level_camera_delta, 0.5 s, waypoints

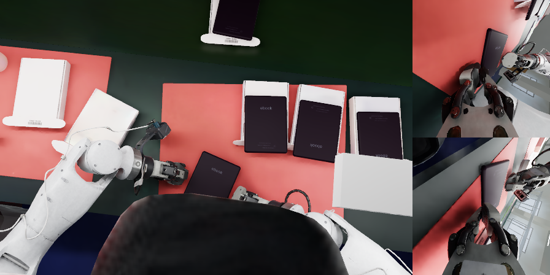R 77 986 22, -72 61 32, -56 -79 25, 0. L -60 984 80, 76 64 -10, 64 -76 -8, 0. Camera 1004, 0 98 18, 100 0 0

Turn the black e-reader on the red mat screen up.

R503508501500500499500 L500508500
